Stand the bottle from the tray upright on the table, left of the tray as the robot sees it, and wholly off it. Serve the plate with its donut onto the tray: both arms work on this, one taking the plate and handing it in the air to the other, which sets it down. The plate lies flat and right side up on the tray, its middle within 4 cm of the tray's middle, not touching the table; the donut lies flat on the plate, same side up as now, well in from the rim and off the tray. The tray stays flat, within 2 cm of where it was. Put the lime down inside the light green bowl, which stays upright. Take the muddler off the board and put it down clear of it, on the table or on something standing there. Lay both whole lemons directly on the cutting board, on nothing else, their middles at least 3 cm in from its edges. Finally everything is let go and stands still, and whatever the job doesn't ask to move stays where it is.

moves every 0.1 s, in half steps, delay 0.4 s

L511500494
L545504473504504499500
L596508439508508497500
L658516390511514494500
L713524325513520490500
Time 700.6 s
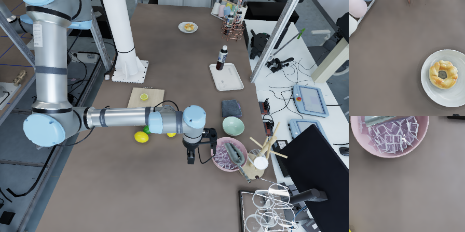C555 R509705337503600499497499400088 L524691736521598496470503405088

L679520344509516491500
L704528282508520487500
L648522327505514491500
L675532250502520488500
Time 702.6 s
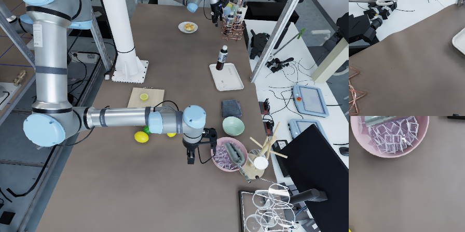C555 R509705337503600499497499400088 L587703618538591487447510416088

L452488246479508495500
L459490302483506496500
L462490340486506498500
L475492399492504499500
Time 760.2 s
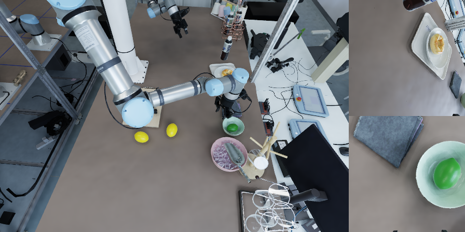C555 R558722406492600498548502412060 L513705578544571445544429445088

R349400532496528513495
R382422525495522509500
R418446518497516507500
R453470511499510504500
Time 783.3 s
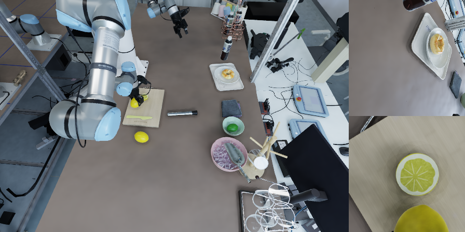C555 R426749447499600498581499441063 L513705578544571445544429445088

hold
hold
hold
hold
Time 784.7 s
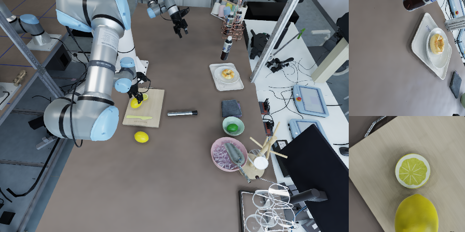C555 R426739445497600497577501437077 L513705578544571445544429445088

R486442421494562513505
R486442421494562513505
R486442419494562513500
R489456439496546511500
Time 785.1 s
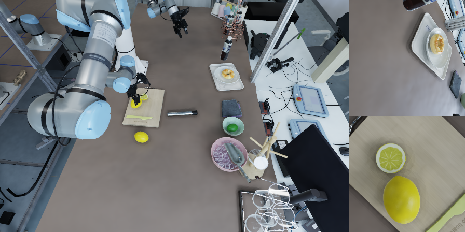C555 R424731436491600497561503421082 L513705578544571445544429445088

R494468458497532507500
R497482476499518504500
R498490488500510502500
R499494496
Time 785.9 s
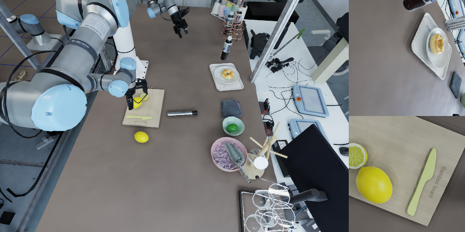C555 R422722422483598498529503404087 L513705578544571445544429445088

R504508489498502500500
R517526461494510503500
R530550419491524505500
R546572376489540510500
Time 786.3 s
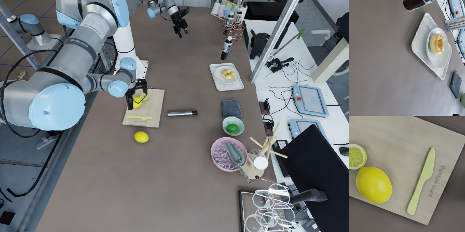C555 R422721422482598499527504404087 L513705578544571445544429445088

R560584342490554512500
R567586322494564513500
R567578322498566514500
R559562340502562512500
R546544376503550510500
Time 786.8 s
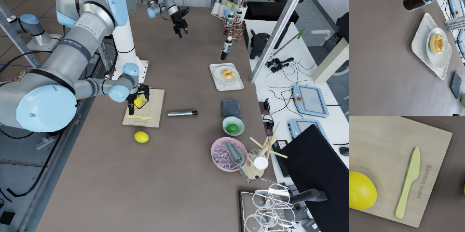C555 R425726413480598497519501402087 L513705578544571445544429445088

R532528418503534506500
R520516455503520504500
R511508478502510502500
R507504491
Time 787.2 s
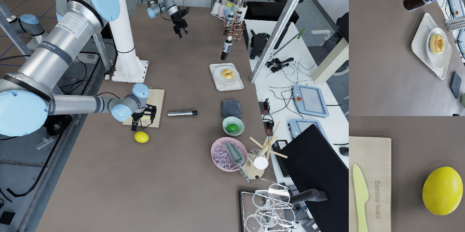C555 R433736392474597501492499400087 L513705578544571445544429445088

R504502497
hold
hold
hold
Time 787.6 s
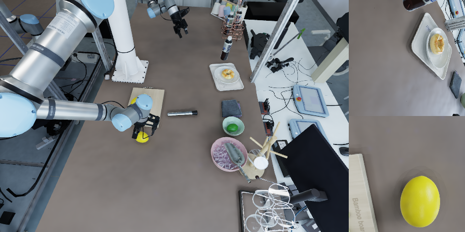C555 R436738385473596505481500402087 L513705578544571445544429445088

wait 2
R504512497
R507524495
R511534494
R513540492
R513544492
R511538494
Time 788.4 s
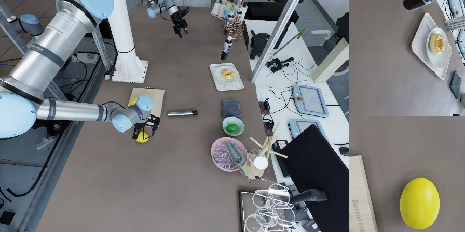C555 R436739384473596506481500402087 L513705578544571445544429445088

R509538495
R509540495
R510542497
R510546497
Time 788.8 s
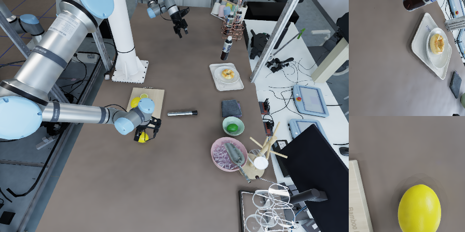C555 R438743384473596506481500402087 L513705578544571445544429445088

R510548497
R508540497
R506534497
R506528497
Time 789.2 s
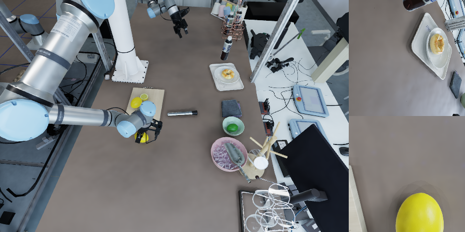C555 R439748383473596506481500402087 L513705578544571445544429445088

R504518497498500500460
R502510500498500500460
R500504500498500500460
R500500498
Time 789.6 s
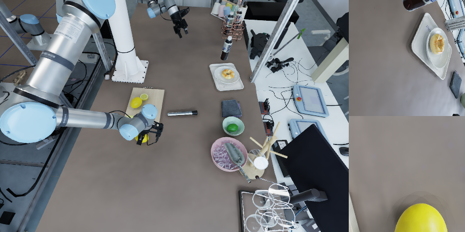C555 R440753383473596506481500402087 L513705578544571445544429445088

R500498498500500500460
R500496498500500500460
R503460522500500500460
R506426544500500500460
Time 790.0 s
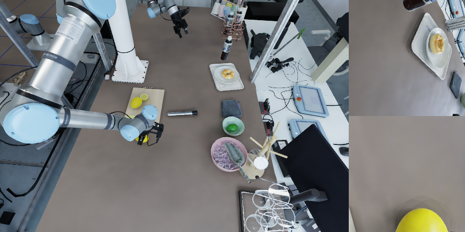C555 R441754383473596505481500402072 L513705578544571445544429445088

R514404581500500500460
R518392609
R521390630
R523390642
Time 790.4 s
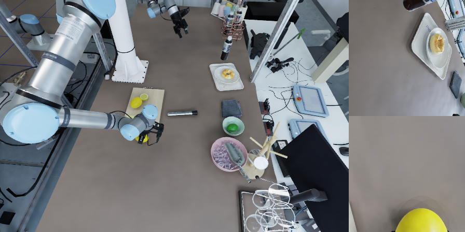C555 R441753383473596505481500402063 L513705578544571445544429445088

R519416612
R512442579
R506466544
R503482522
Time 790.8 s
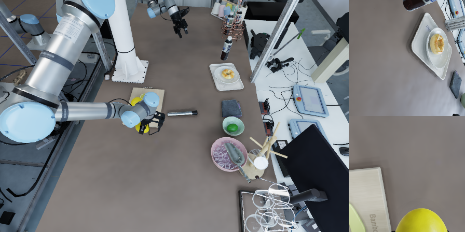C555 R443741395473596505481500402063 L513705578544571445544429445088

R501492510
R501496506
hold
hold
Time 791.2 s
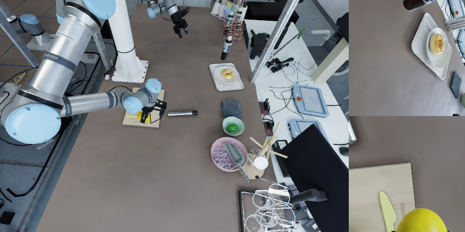C555 R445733406473596505481500402063 L513705578544571445544429445088

hold
hold
hold
R511522531
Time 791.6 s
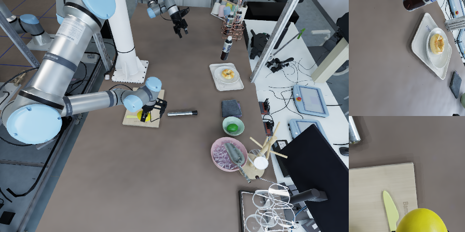C555 R445732407473596505481500402063 L513705578544571445544429445088

R531566613
R542606700
R535596685
R526590690
R514560633
R507538586
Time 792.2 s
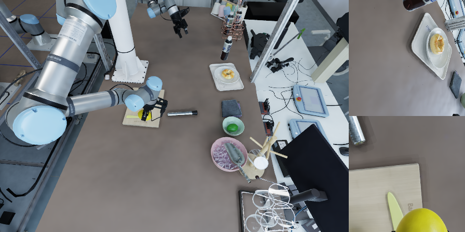C555 R447735412473596505481500402063 L513705578544571445544429445088

R503522548
R501510522
R499504508
hold
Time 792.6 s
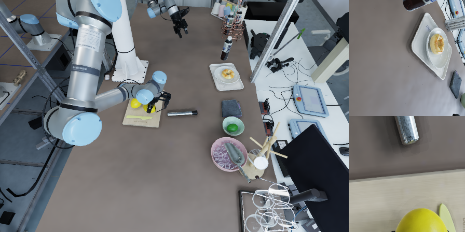C555 R451746434473596505481500402063 L513705578544571445544429445088

R499498492
R499496490
R501496490
R501496492
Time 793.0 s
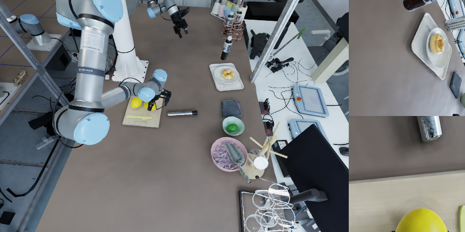C555 R451748439473596505481500402063 L513705578544571445544429445088

R501496496
hold
hold
hold
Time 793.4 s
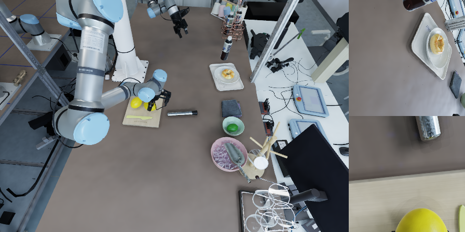C555 R451748438473596505481499402063 L513705578544571445544429445088

hold
hold
R500510502
R500518502
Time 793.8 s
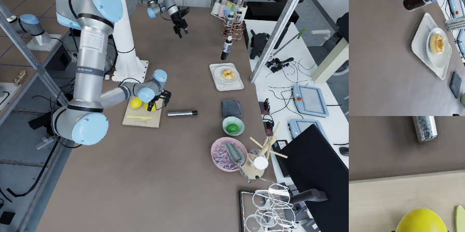C555 R451748438473596505481500402063 L513705578544571445544429445088

R500518502500500500514
R498516500500500500514
R498510500500500500514
R498506498500500500514
R500504498500500500514
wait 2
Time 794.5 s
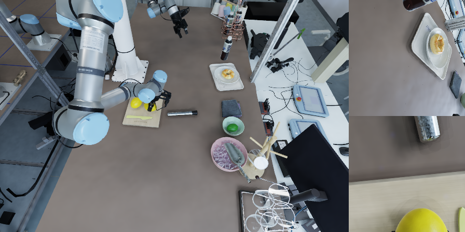C555 R451749438473596505481500402063 L513705578544571445544429445088

hold
hold
hold
hold
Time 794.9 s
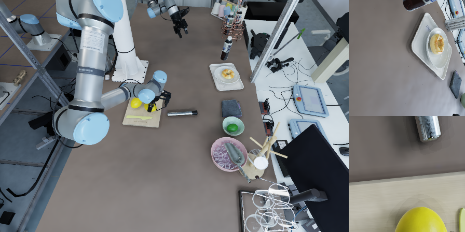C555 R451750438473596505481500402077 L513705578544571445544429445088

hold
R500456500
R500412498
R509378478500500500505
R520358457500502500505
R529354433500502500511
R534354418500502500511
R529388433500500500508
R519424453500500500506
R510456472
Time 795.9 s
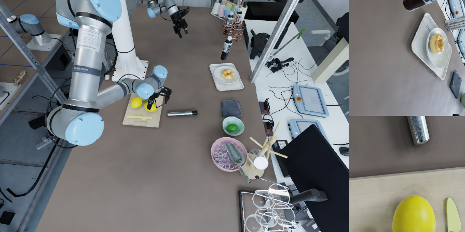C555 R452738436473596505481500402078 L513705578544571445544429445088

R506476487
R503488493
R502494498
hold
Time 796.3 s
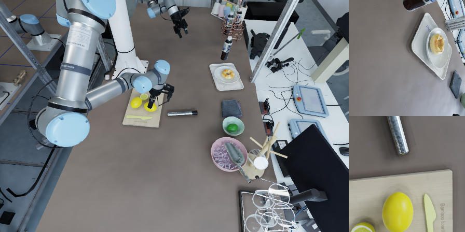C555 R455724427473596505481500402088 L513705578544571445544429445088

hold
hold
hold
hold
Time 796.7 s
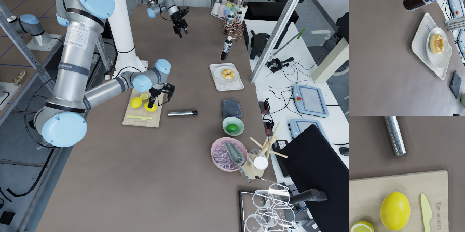C555 R456722426473596505481500402088 L513705578544571445544429445088

hold
hold
hold
hold
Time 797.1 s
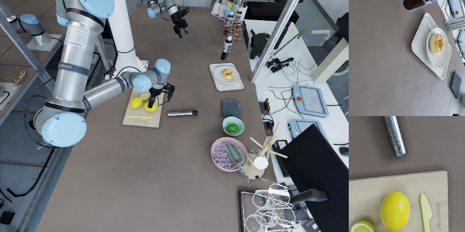C555 R456721426473596505481500402088 L513705578544571445544429445088

hold
hold
hold
hold
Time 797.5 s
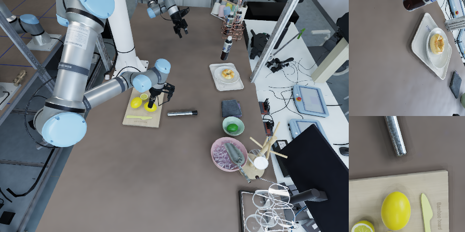C555 R456721426473596505481500402088 L513705578544571445544429445088

hold
hold
hold
hold
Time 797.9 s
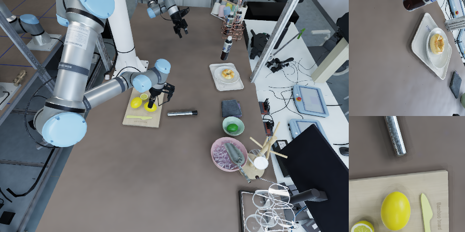C555 R456722426473596505481500402088 L513705578544571445544429445088

done
